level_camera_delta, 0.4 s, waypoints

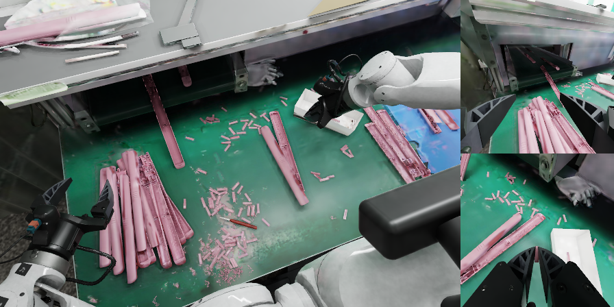R 233 710 487, -44 87 24, 48 0 88, 5. L -300 581 226, 8 29 95, 100 -2 -8, 90. Camera 796, 0 89 46, 100 0 0

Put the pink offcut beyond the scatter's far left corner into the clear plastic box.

R580514554500497500495
